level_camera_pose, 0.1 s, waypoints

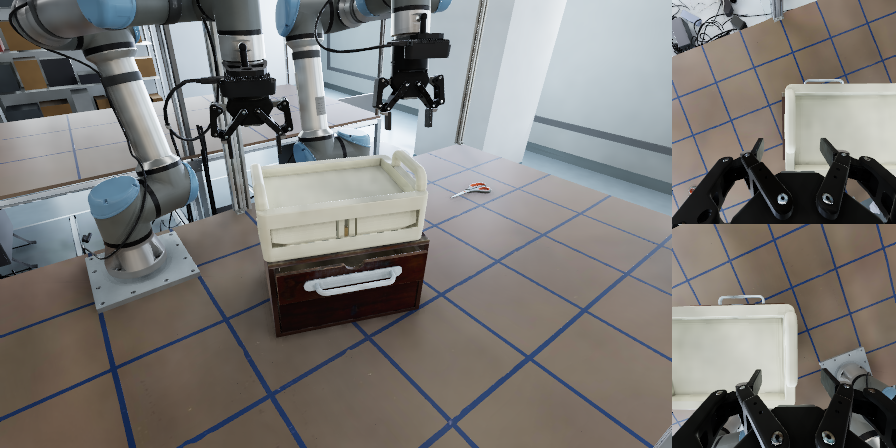R -157 272 696, 0 100 0, -97 0 -25, 88. L 154 246 781, 5 98 -20, -97 0 -24, 87. Camera 658, 0 53 85, 100 0 0
R461568424500600500403500475088 L538561445505598480403500476087

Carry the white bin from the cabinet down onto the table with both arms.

R460573424500600500403500476088 L538569445505598481403500475087
